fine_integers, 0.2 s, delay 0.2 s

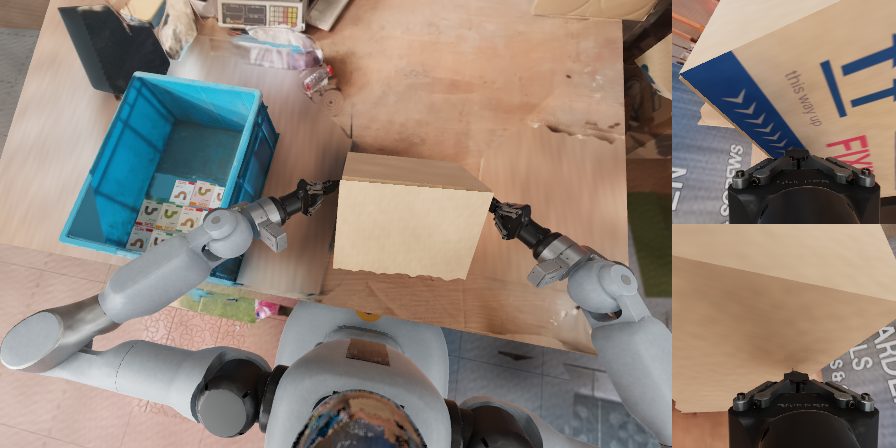R 471 -222 283, 67 63 -39, 51 -1 86, 0. L 460 112 294, 64 -66 -40, -52 2 -85, 0. Camera 149 17 1059, 26 11 -96, 16 -98 -7
47129,-22194,28268,13587,20224,15708,0,45964,11222,29358,-13284,20745,-15778,0

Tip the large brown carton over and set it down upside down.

46209,-20712,30377,13416,20735,16037,0,44971,9884,31598,-13167,21138,-15995,15
